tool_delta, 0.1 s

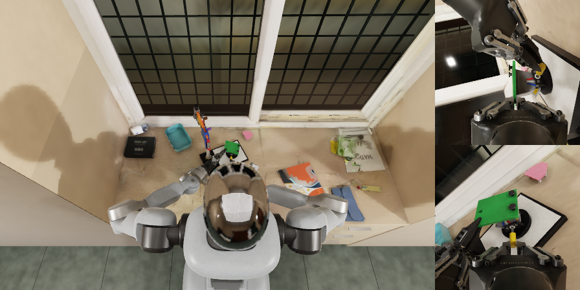R 58 1268 639, -27 58 77, 80 58 -15, 11. L 25 1216 678, 64 13 76, -25 97 4, 6. Camera 1309, -2 86 50, 100 2 0

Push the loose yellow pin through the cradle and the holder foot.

R502499503500501500489 L500500500500500500494
